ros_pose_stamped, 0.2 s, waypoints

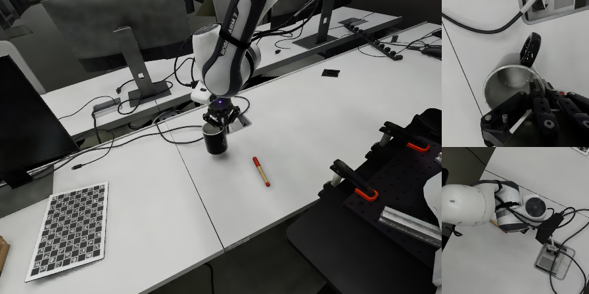R 595 134 112, 0 -1 -100, -42 -91 1, 7. Camera 43 448 635, 65 -34 -69, -57 -81 -15
pose: {position: {x: 0.5951, y: 0.1340, z: 0.1118}, orientation: {x: 0.976, y: -0.217, z: 0.002, w: 0.004}}
gripper: {position: 0.0072}

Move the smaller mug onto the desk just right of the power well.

pose: {position: {x: 0.5985, y: 0.1372, z: 0.1178}, orientation: {x: 0.977, y: -0.214, z: 0.001, w: 0.000}}
gripper: {position: 0.0002}
